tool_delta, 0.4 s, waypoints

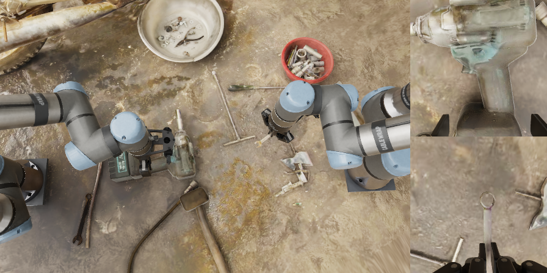R 236 1041 331, 0 100 0, 61 0 -79, 10. L -177 1032 246, 0 100 0, 9 0 -100, 87. Camera 1150, 1 96 29, 100 -1 0

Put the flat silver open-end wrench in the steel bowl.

R505363462503500501491 L500500500500500500501
